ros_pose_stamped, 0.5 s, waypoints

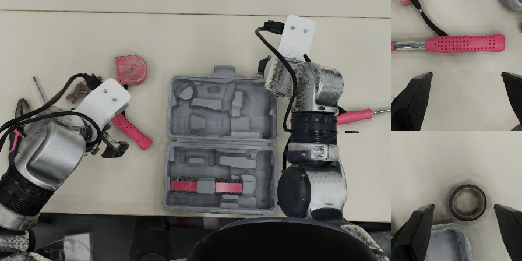R 392 -85 42, 47 -12 -88, -22 -98 1, 55. L 250 201 62, 28 -20 -94, -62 -79 -2, 66. Camera 76 46 728, 27 2 -96, 7 -100 0
right_pose: {position: {x: 0.3923, y: -0.0853, z: 0.0420}, orientation: {x: 0.963, y: -0.106, z: 0.247, w: 0.033}}
right_gripper: {position: 0.0551}
left_pose: {position: {x: 0.2495, y: 0.2007, z: 0.0616}, orientation: {x: 0.931, y: -0.323, z: 0.166, w: 0.048}}
left_gripper: {position: 0.0657}

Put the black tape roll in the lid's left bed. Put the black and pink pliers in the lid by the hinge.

right_pose: {position: {x: 0.3921, y: -0.0853, z: 0.0418}, orientation: {x: 0.963, y: -0.106, z: 0.247, w: 0.032}}
right_gripper: {position: 0.0542}
left_pose: {position: {x: 0.2446, y: 0.3113, z: 0.0544}, orientation: {x: 0.985, y: -0.013, z: 0.173, w: -0.003}}
left_gripper: {position: 0.0665}
